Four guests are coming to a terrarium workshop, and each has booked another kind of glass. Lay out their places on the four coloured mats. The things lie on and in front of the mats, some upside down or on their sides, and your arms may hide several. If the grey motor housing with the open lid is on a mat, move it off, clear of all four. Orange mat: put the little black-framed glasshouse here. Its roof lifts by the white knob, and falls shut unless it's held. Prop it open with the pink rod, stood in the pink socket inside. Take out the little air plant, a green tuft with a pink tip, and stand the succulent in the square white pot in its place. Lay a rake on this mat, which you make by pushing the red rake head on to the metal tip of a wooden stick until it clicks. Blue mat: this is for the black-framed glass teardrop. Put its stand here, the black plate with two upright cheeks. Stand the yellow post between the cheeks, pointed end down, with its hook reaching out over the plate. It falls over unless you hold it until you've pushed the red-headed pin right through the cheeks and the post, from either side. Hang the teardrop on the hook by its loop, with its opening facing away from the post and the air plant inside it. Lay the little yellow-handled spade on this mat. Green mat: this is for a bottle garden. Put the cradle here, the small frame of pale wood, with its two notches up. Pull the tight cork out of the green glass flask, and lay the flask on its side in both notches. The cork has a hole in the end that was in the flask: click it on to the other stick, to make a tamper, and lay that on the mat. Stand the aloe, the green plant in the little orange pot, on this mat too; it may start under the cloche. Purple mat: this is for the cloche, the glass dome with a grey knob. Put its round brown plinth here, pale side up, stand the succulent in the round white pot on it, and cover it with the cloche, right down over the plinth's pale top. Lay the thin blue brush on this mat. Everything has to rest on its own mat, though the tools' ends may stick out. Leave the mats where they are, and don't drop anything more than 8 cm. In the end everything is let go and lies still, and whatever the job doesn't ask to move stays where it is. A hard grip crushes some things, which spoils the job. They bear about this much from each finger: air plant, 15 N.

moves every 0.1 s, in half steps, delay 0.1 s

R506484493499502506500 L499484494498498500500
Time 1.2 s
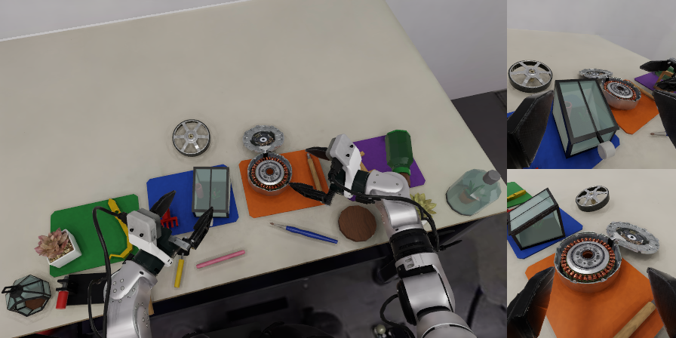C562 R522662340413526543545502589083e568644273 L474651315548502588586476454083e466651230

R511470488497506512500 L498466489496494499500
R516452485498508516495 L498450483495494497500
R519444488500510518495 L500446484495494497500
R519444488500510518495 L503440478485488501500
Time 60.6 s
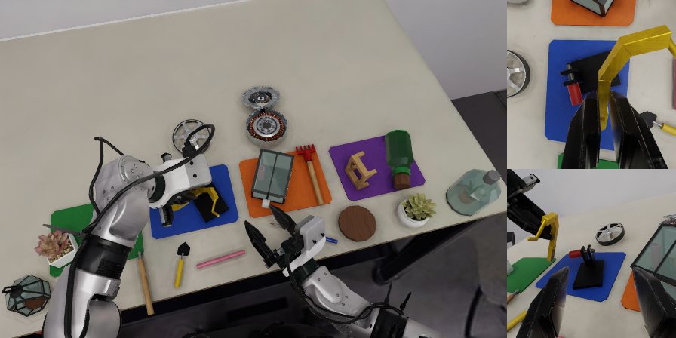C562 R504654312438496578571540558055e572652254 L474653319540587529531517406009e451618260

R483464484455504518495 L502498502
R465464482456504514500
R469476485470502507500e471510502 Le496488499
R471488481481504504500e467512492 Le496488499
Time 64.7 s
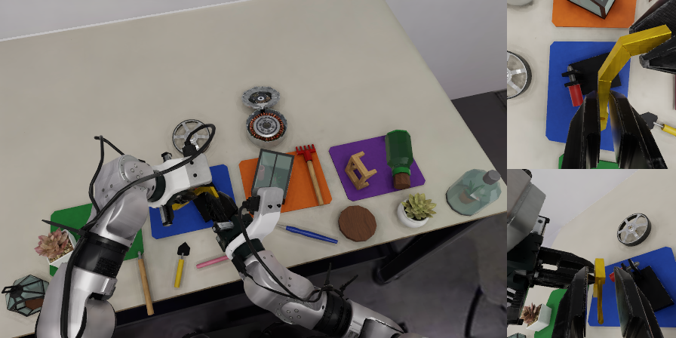C562 R483645319449509585568565534023e549652261 L475653319541587529531517406008e450616260

R493498515
R496498509
R497498505
R497496503500500502477
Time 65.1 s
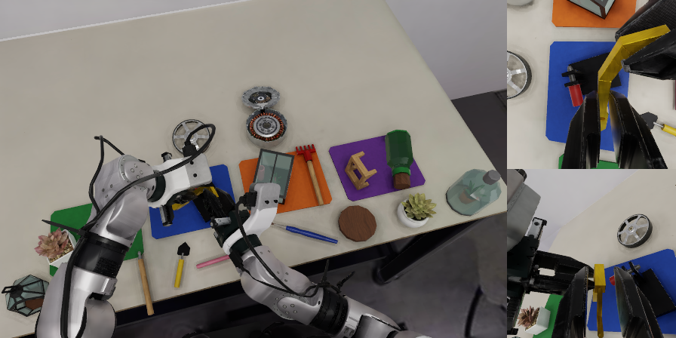C562 R482646320449510585568565534017e548652261 L475653319541587529531517406008e450616260

R497496503500500502477
R499494504500500502490
R501498504498502502494
R501498504500502502494
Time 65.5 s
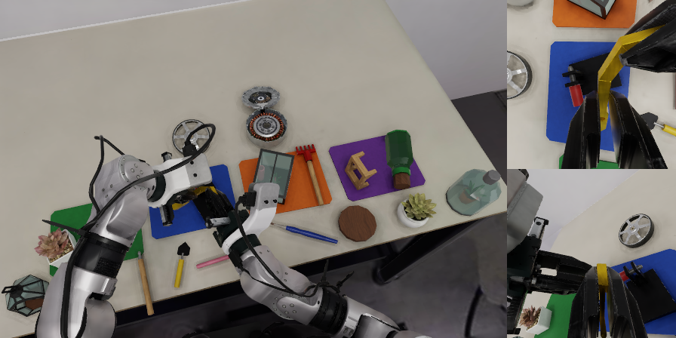C562 R482645320448509585568565534008e548652262 L475653319541587529531517406008e450616260

R502498502500502500494
hold
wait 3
L502500498500500500514
L502500498500500500514
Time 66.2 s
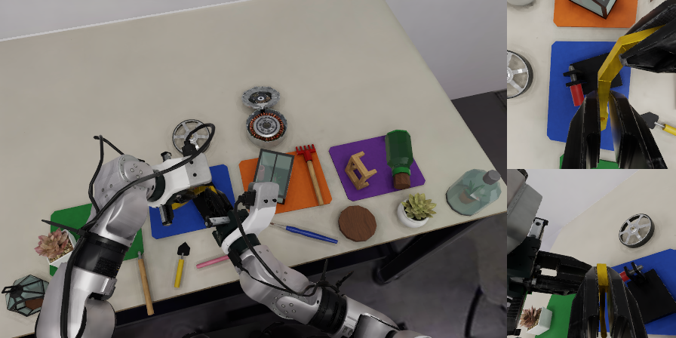C562 R482645320449510586568565533008e547652262 L474653320540587530531518406010e450616260

L502500498498500500511
R495498497
R495498497
R497500497
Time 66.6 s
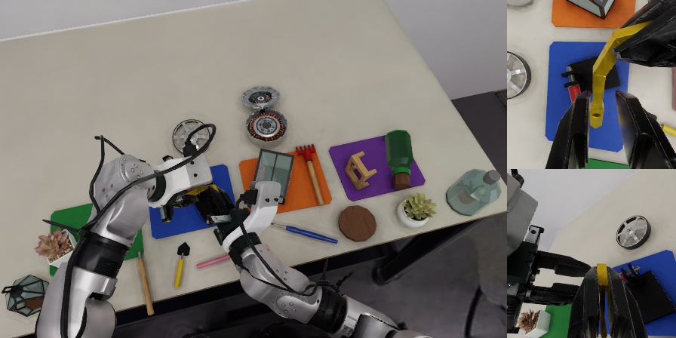C562 R482645320450509586568566532008e547652262 L475653319541587529531517406021e451616260

R497500497
hold
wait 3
L495486497
L491472494
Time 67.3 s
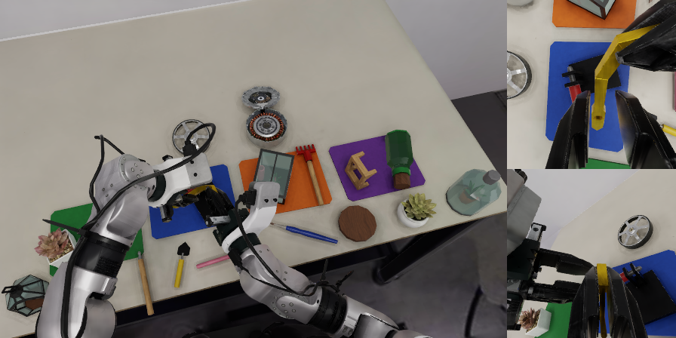C562 R482645320449509586568565533008e547652262 L474652319541587529531517406021e450615260

L488460489
L491454488
L468482487507498504506
L446514484515496507506
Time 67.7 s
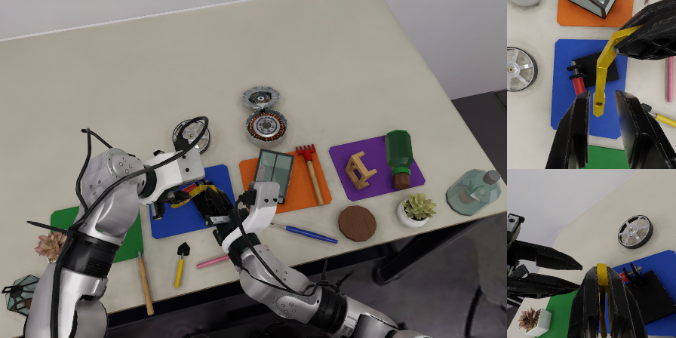C562 R482645320449509586568565533008e547652262 L471646317539587529532517407023e448613258

L450524486517496508500
R498488510502498492493 L457530492520496511500
R494476519504494482493 L456538496524496514500
R495472523503494478493 L448546494523494516500
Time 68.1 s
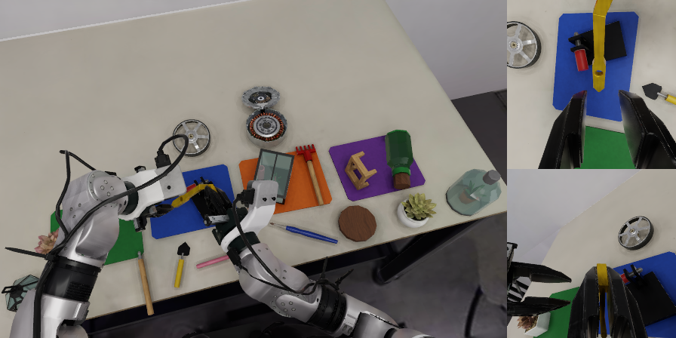C562 R481643321448510585570561536008e547650265 L462654314533586539534527410026e444615250

R497470530502494472493 L455538498530492519500
R496466534504494466493 L463534502535488525500
R496466536505494462493 L477524503537486527500
R494474534504494464493 L490514508539486527500
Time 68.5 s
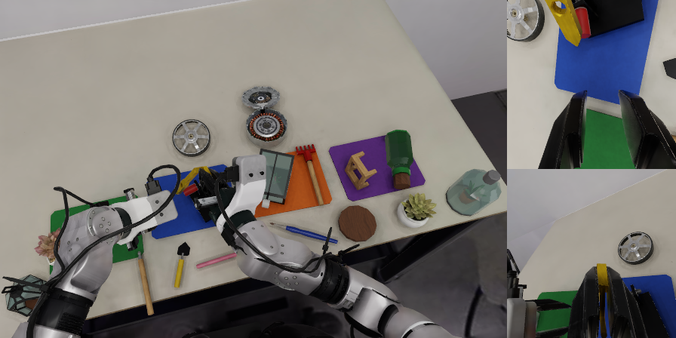C562 R479635326447515583579545542008e546644274 L455662313520581555536546419026e442619243

R496486528502494466493 L498506508539486527500
R498496526502496466493 L503504507539486527500
R499502520502496466493 L505502507539484527500
R500506518503496468493 L509504506538484529500
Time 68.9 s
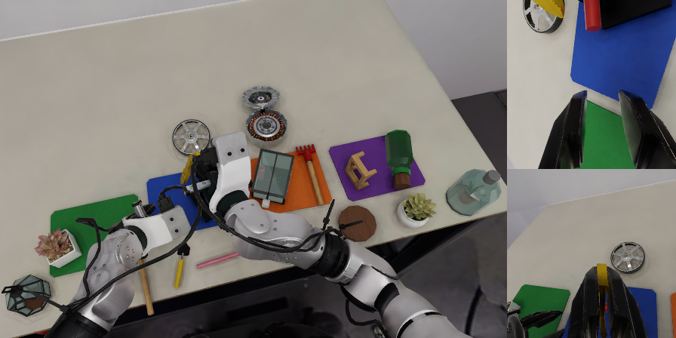C562 R476632329447523581584526548008e544637281 L456664314503569572534567434026e443624239

R500508516503496468493 L511504507536484529500
R499510514503496468493 L514504509536484531500
R497512512503496470493 L516506510535486528500
R499512512502496474493 L516506510531488526500
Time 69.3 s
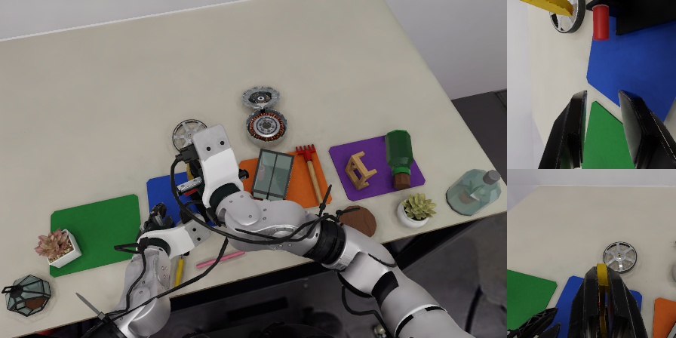C562 R474633330448530580585508552008e542632284 L460665317487551585529584454026e447631240

R501508513503498478493 L513504507526490522500
R502504509501500488493 L502504500515492516500
R506502510 L502504498511494513500
R506498508 L504504501511494513500
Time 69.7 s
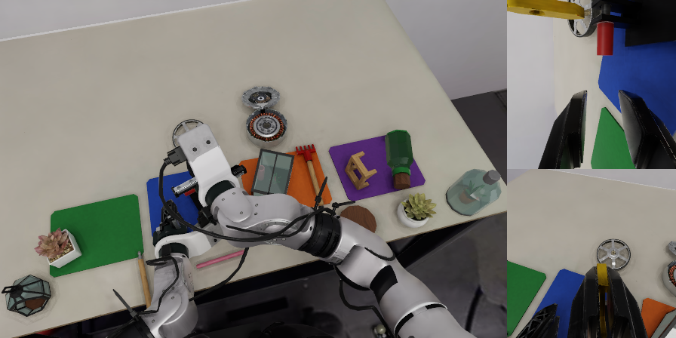C562 R474634330449534579584499554008e541629285 L462666318478540589523591465026e451637242

R506496508 L511506505513494513500
R505496507 L509506504515494514500
R505496507 L511502505515494514500
R505496507 L506500499510498510500
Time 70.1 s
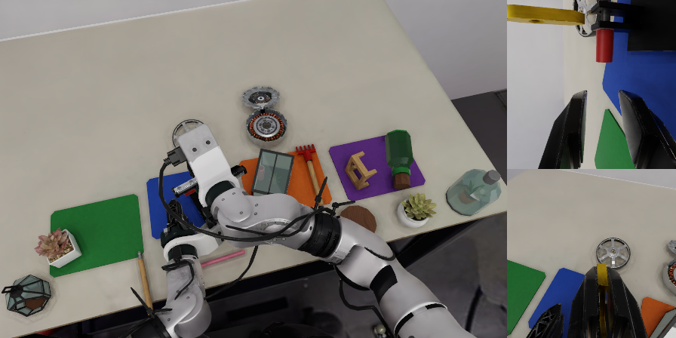C562 R474635331450534579584499554008e541629285 L464667320473531591519595474026e455640243

R503496505 L503502497505500507500
R501496504 L501498496
R502498502 L503500497
L505500495
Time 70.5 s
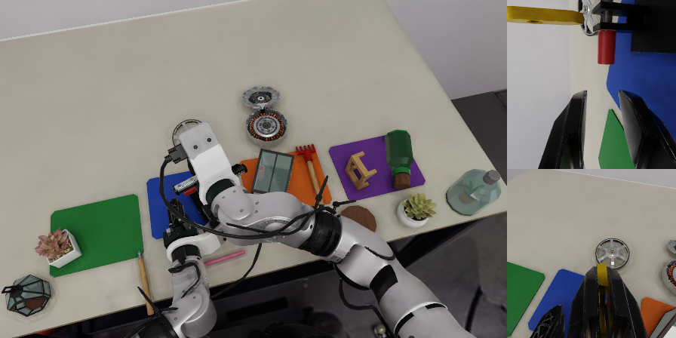C562 R474634331450534580585499553008e541629285 L464667320471529591517595475026e456641244

L505500495
L505500497
L504500499
hold
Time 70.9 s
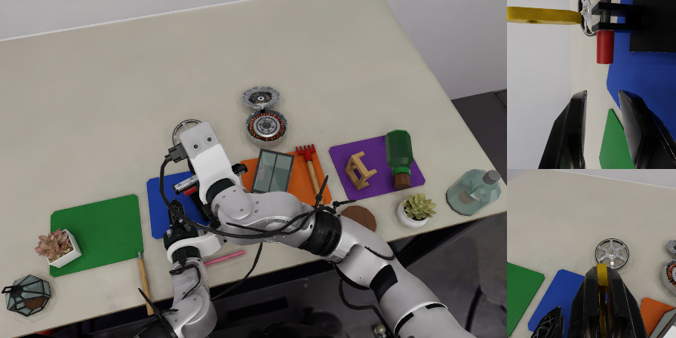C562 R474634331450534580585500553008e541629285 L464667320471528592516596475026e456642243

hold
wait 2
R502504500 L505502513
R502510500496500499493 L510506527
R503512503 L512510536500498502505
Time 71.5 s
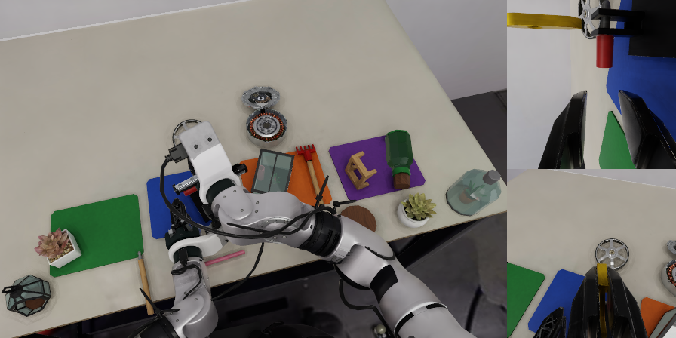C562 R475634331450534580585500553008e541629285 L466667322473528592516596476026e457642245

R502512502 L508514535497498503505
R502510502 L503512523
R502506500 L497512520
R500504500 L498510518
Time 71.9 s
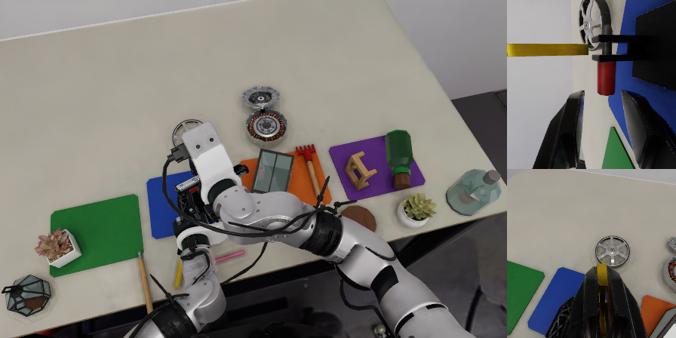C562 R475636331450535579585501553008e542630285 L467668327472528592515596476031e461643249

R500504500 L500508518
R500506500 L496506518
R498506500 L494506517
R500508500 L493504515
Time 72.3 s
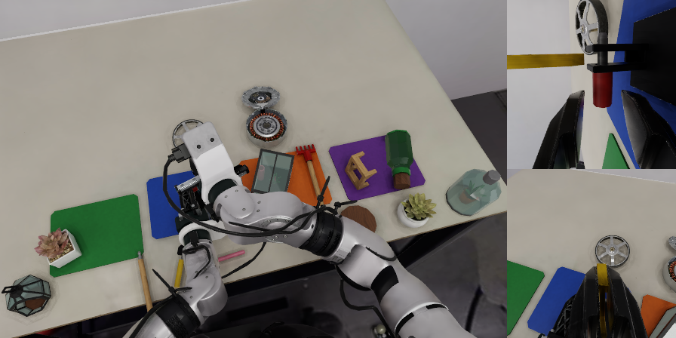C562 R475636331450536579585501553008e542630285 L468669329472528592514596475031e462643251

R500508500 L494502509
R500508500 L497500505
R500508500 L497498503500498498469
R500510500 L497498503500498498469
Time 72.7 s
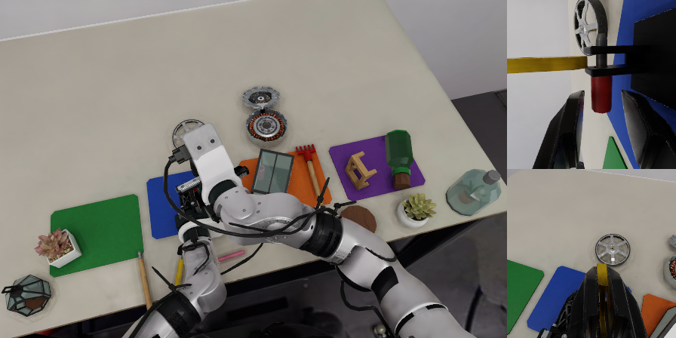C562 R475637331450536579585501553008e542630285 L467670330472528592514596475017e462642251

R500508500 L497498503500498498483
R500504500 L497498503500500500485
L498498502500500500485
L498498502500500500485
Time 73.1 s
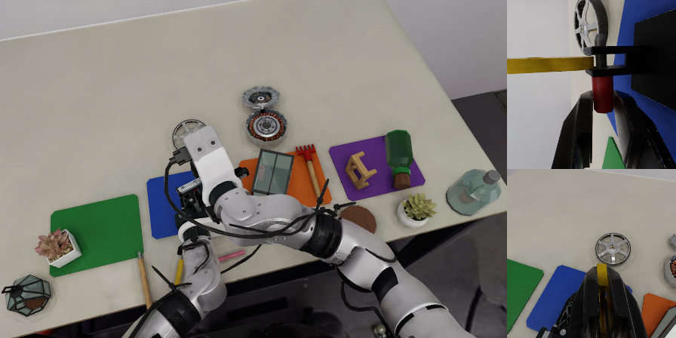C562 R475638331450536579585501553008e542631285 L467670330472528592515596475016e462642251

hold
hold
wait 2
L495498497
L491498496
